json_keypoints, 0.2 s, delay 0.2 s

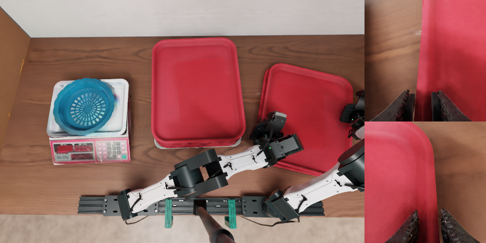R 377 -607 54, 69 -31 -66, -27 -95 16, 16. L 312 -247 68, 83 -12 -54, -25 -95 -16, 14. Camera 32 45 916, 31 2 -95, 1 -100 -2
{"right": {"points": [294.4, -569.9, 132.8, 381.5, -589.5, 50.6, 371.9, -623.6, 56.5]}, "left": {"points": [212.0, -232.2, 132.9, 307.3, -263.3, 64.7, 315.8, -230.7, 70.3]}}

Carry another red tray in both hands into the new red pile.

{"right": {"points": [293.2, -567.0, 126.0, 379.8, -591.7, 46.1, 375.0, -610.9, 49.2]}, "left": {"points": [207.9, -233.3, 110.8, 306.4, -255.2, 45.0, 311.1, -236.1, 48.8]}}
